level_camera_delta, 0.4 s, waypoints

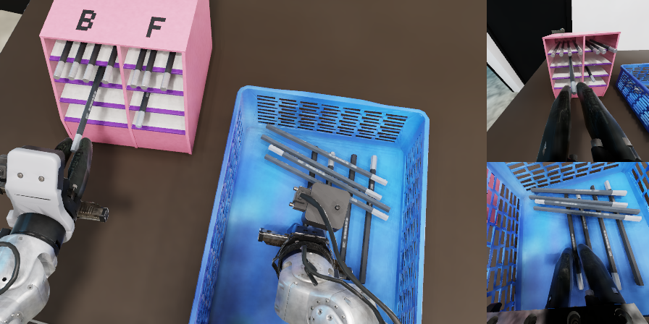R 77 716 267, 9 75 66, 98 3 -18, 7. L -187 598 320, 14 24 96, 99 -1 -14, 7. Camera 730, 0 89 45, 100 0 0

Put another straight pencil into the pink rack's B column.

R496487497490498502493 L506507551497500500493
